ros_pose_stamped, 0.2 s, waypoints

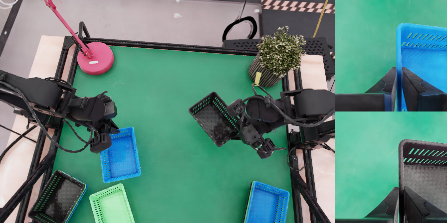R -39 -180 153, -17 51 -85, 73 64 23, 5. L -50 186 144, -6 -54 -84, -93 -27 25, 5. Camera -235 12 878, 34 2 -94, 8 -100 1
right_pose: {position: {x: -0.0394, y: -0.1799, z: 0.1529}, orientation: {x: -0.368, y: -0.887, z: -0.209, w: 0.184}}
right_gripper: {position: 0.0049}
left_pose: {position: {x: -0.0497, y: 0.1864, z: 0.1443}, orientation: {x: 0.786, y: -0.549, z: 0.134, w: 0.250}}
left_gripper: {position: 0.0048}

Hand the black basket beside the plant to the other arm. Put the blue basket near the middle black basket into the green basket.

right_pose: {position: {x: -0.0804, y: -0.1299, z: 0.1593}, orientation: {x: -0.272, y: -0.922, z: -0.187, w: 0.204}}
right_gripper: {position: 0.0000}
left_pose: {position: {x: -0.1162, y: 0.1943, z: 0.1445}, orientation: {x: 0.797, y: -0.533, z: 0.139, w: 0.248}}
left_gripper: {position: 0.0000}
